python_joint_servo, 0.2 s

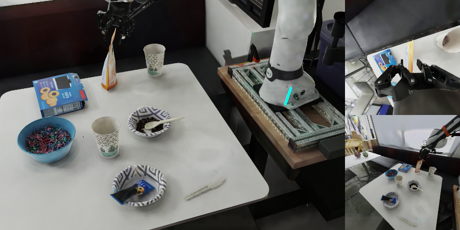R joints -33 12 4 -123 5 151 -106, 554 -303 193, 26 -9 -96, -91 31 -28, 51. Camera 737 934 852, -25 -73 -64, -95 32 1
arm.servo_j([-0.568, 0.212, 0.061, -2.153, 0.089, 2.641, -1.842])
arm.gripper.move(0.051)

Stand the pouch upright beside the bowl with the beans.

arm.gripper.move(0.010)
